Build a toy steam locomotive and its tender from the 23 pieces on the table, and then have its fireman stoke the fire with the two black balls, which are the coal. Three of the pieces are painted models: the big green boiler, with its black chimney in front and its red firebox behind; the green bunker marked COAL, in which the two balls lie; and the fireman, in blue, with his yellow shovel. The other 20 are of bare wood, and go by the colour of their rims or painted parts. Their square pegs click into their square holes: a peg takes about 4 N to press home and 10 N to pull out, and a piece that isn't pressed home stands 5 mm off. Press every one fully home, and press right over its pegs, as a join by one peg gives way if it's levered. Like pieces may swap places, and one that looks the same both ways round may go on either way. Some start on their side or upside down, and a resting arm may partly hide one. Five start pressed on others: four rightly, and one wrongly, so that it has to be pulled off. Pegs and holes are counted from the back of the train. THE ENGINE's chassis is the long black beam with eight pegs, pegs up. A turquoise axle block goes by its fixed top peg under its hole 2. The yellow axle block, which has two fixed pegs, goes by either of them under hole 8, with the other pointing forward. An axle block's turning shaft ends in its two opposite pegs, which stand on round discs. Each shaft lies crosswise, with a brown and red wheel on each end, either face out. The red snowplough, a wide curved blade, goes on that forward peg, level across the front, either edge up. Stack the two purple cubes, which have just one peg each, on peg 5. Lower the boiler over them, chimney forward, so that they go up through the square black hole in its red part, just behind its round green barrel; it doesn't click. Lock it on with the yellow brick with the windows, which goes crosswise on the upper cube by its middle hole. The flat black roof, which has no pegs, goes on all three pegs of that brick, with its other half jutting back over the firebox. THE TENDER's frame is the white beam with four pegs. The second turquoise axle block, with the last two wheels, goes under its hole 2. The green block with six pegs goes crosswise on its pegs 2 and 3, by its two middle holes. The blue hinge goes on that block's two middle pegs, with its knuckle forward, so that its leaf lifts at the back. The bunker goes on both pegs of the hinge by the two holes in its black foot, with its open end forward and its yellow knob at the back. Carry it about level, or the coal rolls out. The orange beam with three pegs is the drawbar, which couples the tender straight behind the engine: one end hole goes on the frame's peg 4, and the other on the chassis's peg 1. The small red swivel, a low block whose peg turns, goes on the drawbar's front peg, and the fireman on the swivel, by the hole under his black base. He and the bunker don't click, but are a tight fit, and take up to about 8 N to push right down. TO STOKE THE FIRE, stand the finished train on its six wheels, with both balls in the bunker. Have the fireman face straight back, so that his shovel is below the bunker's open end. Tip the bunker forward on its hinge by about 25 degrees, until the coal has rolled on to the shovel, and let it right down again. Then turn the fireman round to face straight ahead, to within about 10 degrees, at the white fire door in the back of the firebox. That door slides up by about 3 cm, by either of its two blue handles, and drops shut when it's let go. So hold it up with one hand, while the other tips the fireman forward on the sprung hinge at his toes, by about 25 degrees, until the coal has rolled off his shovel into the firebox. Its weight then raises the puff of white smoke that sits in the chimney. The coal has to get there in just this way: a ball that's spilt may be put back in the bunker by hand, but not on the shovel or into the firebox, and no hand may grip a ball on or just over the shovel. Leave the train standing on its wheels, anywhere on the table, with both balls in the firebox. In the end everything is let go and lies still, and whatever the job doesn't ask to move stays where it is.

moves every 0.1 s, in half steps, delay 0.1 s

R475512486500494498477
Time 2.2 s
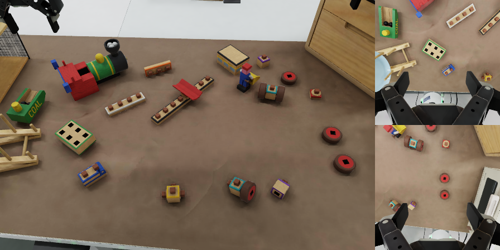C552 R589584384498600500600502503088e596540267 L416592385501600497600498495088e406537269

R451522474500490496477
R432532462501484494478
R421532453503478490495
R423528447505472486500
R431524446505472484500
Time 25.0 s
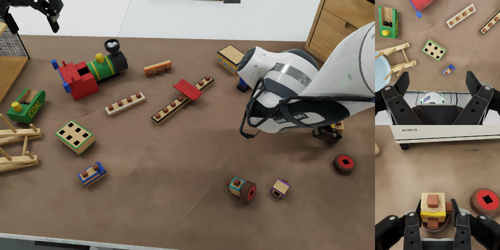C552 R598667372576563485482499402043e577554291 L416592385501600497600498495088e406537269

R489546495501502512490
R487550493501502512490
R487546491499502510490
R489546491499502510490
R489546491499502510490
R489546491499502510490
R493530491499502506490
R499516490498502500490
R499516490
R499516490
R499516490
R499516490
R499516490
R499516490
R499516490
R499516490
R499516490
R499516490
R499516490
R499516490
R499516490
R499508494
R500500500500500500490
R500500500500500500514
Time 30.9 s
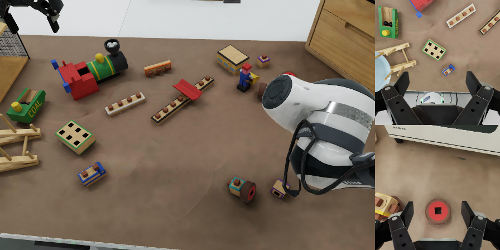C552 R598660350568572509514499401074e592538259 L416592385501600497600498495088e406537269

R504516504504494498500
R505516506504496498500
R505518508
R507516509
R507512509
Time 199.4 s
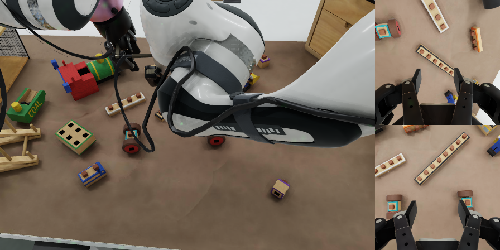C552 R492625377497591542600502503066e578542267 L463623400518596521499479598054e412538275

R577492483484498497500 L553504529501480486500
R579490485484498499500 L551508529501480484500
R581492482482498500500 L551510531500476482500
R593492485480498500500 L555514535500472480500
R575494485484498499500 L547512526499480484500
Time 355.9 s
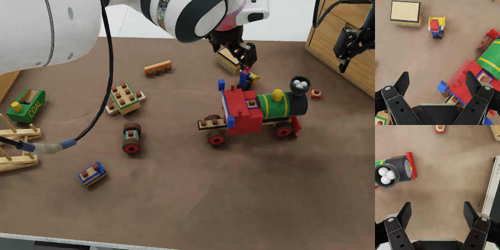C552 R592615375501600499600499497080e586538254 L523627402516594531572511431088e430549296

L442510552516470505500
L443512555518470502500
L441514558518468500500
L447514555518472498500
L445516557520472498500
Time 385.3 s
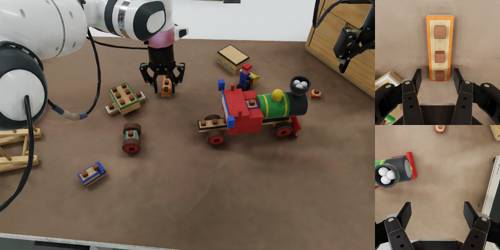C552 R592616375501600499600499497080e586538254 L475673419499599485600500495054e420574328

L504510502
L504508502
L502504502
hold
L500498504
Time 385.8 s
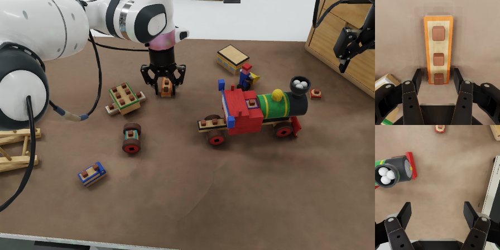C552 R592616375501600499600499497080e586538254 L476674419499599485600500495054e421575328

L500496504
L500496504
L500496502
hold
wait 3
L500500498500500500460
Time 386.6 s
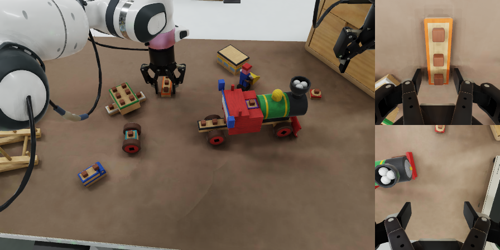C552 R592616375501600499600499497080e586538254 L476674420499599485600500495054e421575328

L500500498500500500460
L500500498500500500460
L500500498500500500465
L500500498498500500469
L500500498500500500469
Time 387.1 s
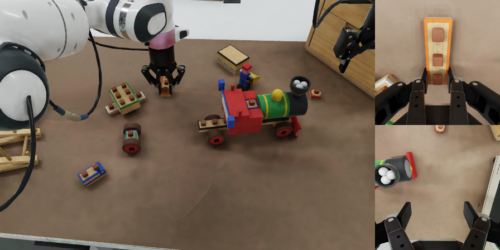C552 R592616375501600499600499497080e586538254 L476674420499599485600500495031e421575328

L500500498500500500469
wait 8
L500468498500506500490
L498434498500510500490
L490424497500526500490
L479424492500540500490
L467438489500550500490
L458452484500556500490
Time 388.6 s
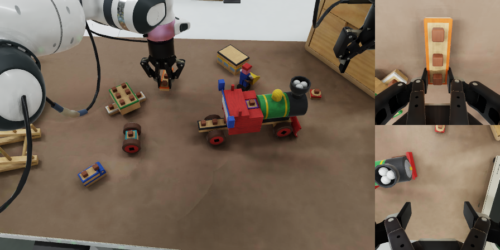C552 R592616375501600499600499497080e586538254 L475666420498599487599500485031e420572326

L448464481500558500490
L439472475498560500490
L435476472498560500490
L435480472498560500490
L437484472500560500490
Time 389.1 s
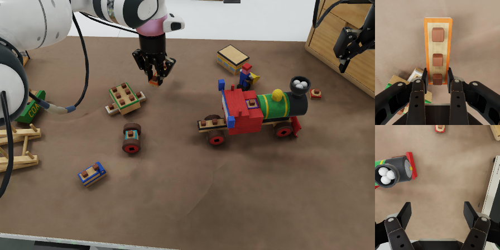C552 R592616375501600499600499497080e586538254 L468661419493599489589501454031e417568324

L441488473500560500490
L448492477500560500490
L452496478500560500490
L460498482500560500490
L466502483500560500490
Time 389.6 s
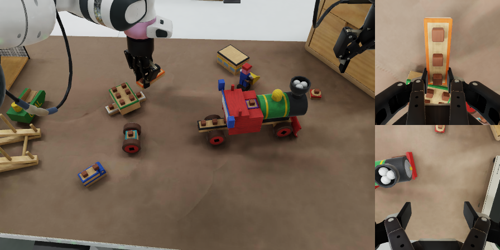C552 R592616375501600499600499497080e586538254 L458661417489599490569501428031e413563320

L477508486500544500490
L485512487502530500490
L489514491502518498490
L491514493502514498490
L491512495502510498490
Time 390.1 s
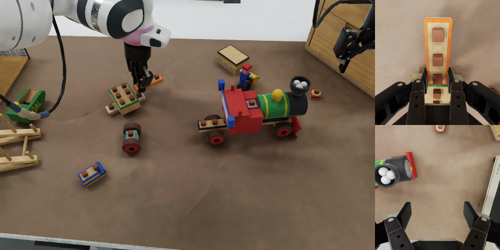C552 R592616375501600499600499497080e586538254 L456664416487599492554501416031e411561319

L492510497502508498490
L494510497502508498490
L494506499500508498490
L494502499500508498490
L494498501502508498490
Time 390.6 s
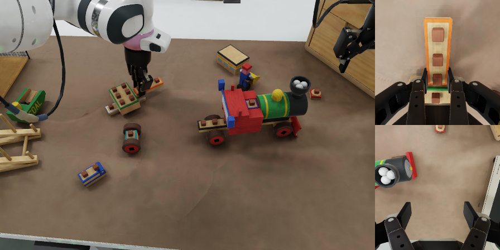C552 R592616375501600499600499497080e586538254 L455667415487599493553501415031e411561319

L494498503502506498490
L494498503502506498490
L494498501500506498490
L494496501500506498490
L496496498
L500496498
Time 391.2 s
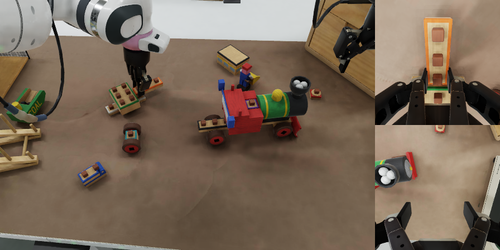C552 R592616375501600499600499497080e586538254 L455667415487599493551501414031e411561319

L502496496
L502496496
L500496498
L500498498
hold
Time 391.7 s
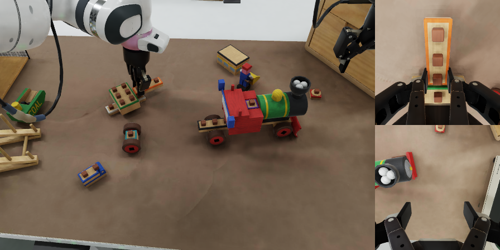C552 R592616375501600499600499497080e586538254 L455666415487599493550501413031e410561319

hold
hold
L498502498
L494504499
L496504498
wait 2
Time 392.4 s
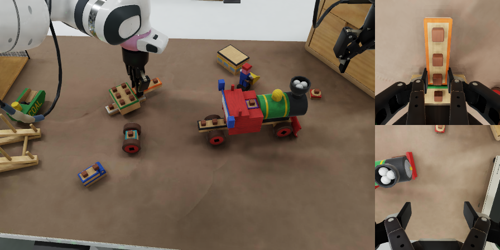C552 R592616375501600499600499497080e586538254 L454667415487599493550500414031e410561318

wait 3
L500500500502500500490
L500502500
hold
L498504500
hold
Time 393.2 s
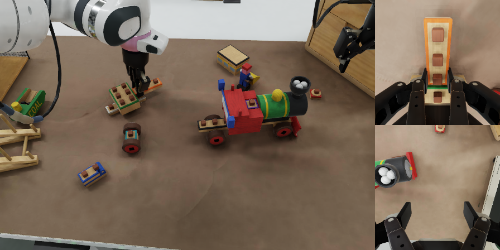C552 R592616375501600499600499497080e586538254 L454667415487599494550501413031e410560318

L498504500
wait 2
L498502502
L498504502
L498506502
L500508502
L500508502
L500506502
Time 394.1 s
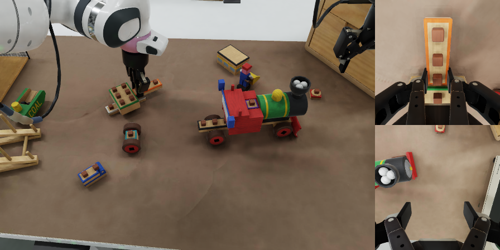C552 R592616375501600499600499497080e586538254 L454668414488599494550501413031e410560318

L500506502
L500504502
L500504502
L500504502
L500504502
L500504502
L502502502
L502502502
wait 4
L502514502
L500524500502500498490
L500524500
L502530500
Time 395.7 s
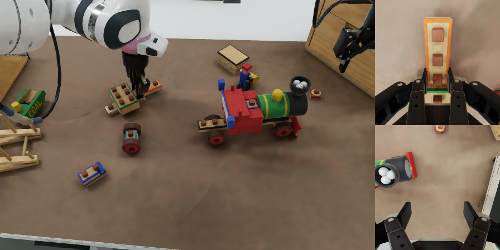C552 R592616375501600499600499497080e586538254 L454669414487599494550501413031e410560318

L502532500
L502534500
L502532500
L502532500
L502532498
L502532498
L500524498
L500514498
L500514498
L500514498
L500514498
L500514498
L500514498
L500514498
L500514498
L500514498
L500514498
L500514498
L500514498
L500514498
L500514498
L500506498
L500498498
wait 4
L500498498500500500514
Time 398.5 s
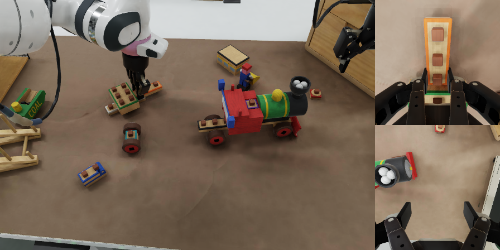C552 R592616375501600499600499497080e586538254 L454670415488599495550502413031e410560318

L500498498500500500514
L500498498500500500514
L498498498500500500508
L498494500
L498492500
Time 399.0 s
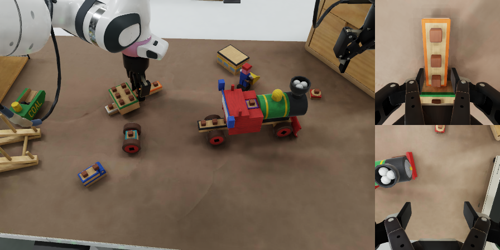C552 R592616375501600499600499497080e586538254 L454670414488599495550502413045e410560318

L498492500
L498492500
L498492500
L500494500
L500494500
L500496498
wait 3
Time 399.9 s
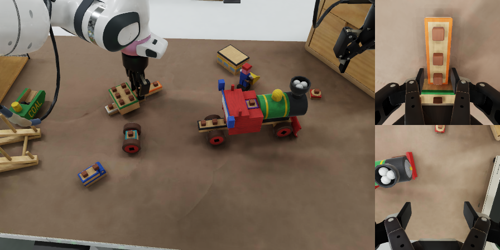C552 R592616375501600499600499497080e586538254 L454670415488599495550502413045e410560318

hold
L500462498
L500422496
L497412490498490500500
L496416480498478496500
L491444467497464494540
L488470457495456494540
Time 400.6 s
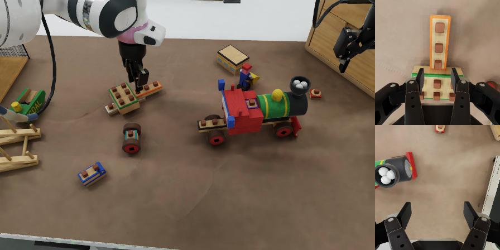C552 R592616375501600499600499497080e586538254 L454658414489599496555503416046e410557314

L481490442493450495538
L477498430493448495526
L472498418493448495513
L468496413495446494500
L465494407498446496500
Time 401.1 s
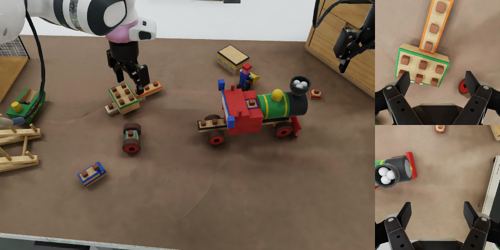C552 R592616375501600499600499497080e586538254 L451656405495599489577497437086e408551307

L463494405500446496500
L463494401500446498500
L461496399500446498500
L469496425502460498500
L469498427502462498500
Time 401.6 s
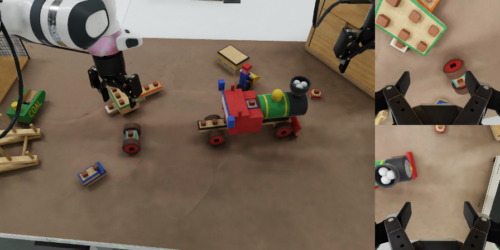C552 R592616375501600499600499497080e586538254 L446655388500598483593493465086e408544294

L469498423502460498500
L476500438502466498500
L474498432502462500500
L471498426500458500500
L479498442502466498500
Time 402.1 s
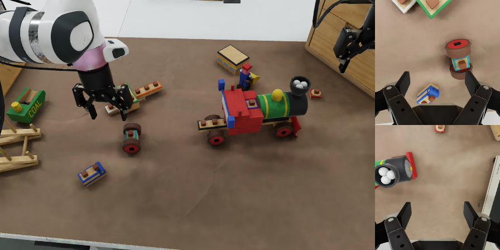C552 R592616375501600499600499497080e586538254 L441655374504598480599493487086e409540282

L474498436500462498500
L473496430500458500500
L471498420498452500500
L470498414496448500500
L470496416494448501500
